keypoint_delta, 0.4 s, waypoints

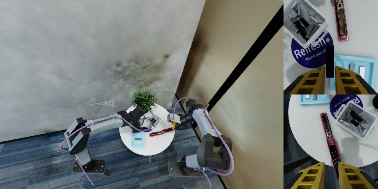R 205 754 341, -52 85 3, 6 0 100, 18. L -11 797 346, 42 90 11, 8 9 -99, 11. Camera 884, -1 77 64, 100 2 0

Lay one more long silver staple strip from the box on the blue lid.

R500500500500500504500500495 L455524481513493499518493488
